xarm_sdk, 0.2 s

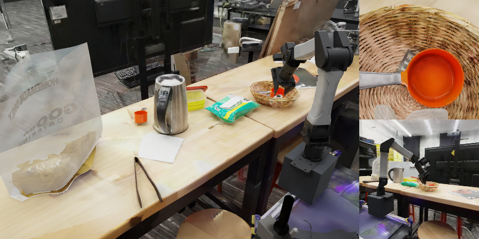R 293 -248 73, 42 -39 -82, -68 -74 0, 44. Camera -287 938 679, 63 -58 -52, -68 -73 0
arm.set_servo_cartesian([293.5, -247.8, 72.7, -179.9, -34.8, -42.6])
arm.set_gripper_position(503)

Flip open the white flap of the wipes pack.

arm.set_gripper_position(485)
